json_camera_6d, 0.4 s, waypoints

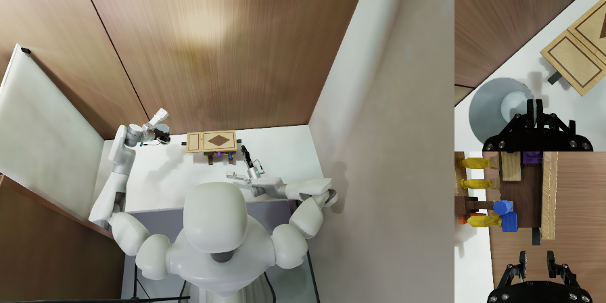R 91 -11 1353, -30 -81 51, -4 -52 -85, 29. L -317 -87 1258, 33 -8 94, 79 56 -23, 4. Camera 1298, -3 -52 -85
{"right": {"position": [0.091, -0.011, 1.353], "rotation": [-0.952, 0.278, -0.126, -0.038, -0.519, -0.854], "gripper": 0.029}, "left": {"position": [-0.317, -0.087, 1.258], "rotation": [0.511, -0.822, -0.253, 0.792, 0.564, -0.233], "gripper": 0.004}}

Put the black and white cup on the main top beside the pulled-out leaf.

{"right": {"position": [0.091, -0.010, 1.353], "rotation": [-0.952, 0.277, -0.128, -0.037, -0.519, -0.854], "gripper": 0.030}, "left": {"position": [-0.215, -0.089, 1.260], "rotation": [0.536, -0.801, -0.268, 0.764, 0.595, -0.250], "gripper": 0.001}}
